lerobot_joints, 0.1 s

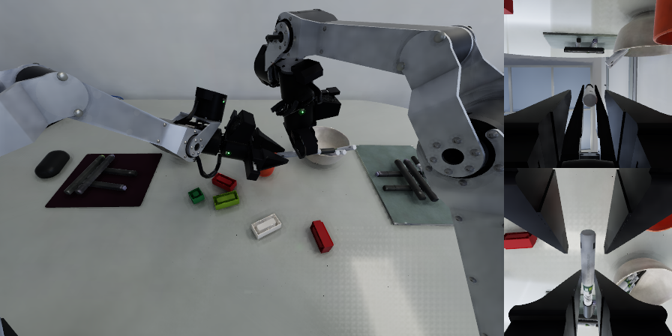R joints 30 132 126 -88 12 112, 390 -111 147, 3 -22 -98, 99 14 0, 13. L joints -28 120 71 17 50 25, 382 -66 145, 12 -93 -35, 99 13 1, 35. Camera 30 -1 463, 70 0 -71, 1 -100 0
{"right_j1.pos": 30.1, "right_j2.pos": 132.0, "right_j3.pos": 125.7, "right_j4.pos": -87.8, "right_j5.pos": 11.9, "right_j6.pos": 112.4, "right_grip.pos": 15, "left_j1.pos": -27.7, "left_j2.pos": 119.7, "left_j3.pos": 70.5, "left_j4.pos": 17.4, "left_j5.pos": 49.9, "left_j6.pos": 25.4, "left_grip.pos": 39}

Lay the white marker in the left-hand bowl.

{"right_j1.pos": 30.1, "right_j2.pos": 132.1, "right_j3.pos": 125.8, "right_j4.pos": -87.8, "right_j5.pos": 11.9, "right_j6.pos": 112.4, "right_grip.pos": 0, "left_j1.pos": -27.7, "left_j2.pos": 119.7, "left_j3.pos": 70.6, "left_j4.pos": 17.4, "left_j5.pos": 49.9, "left_j6.pos": 25.4, "left_grip.pos": 40}
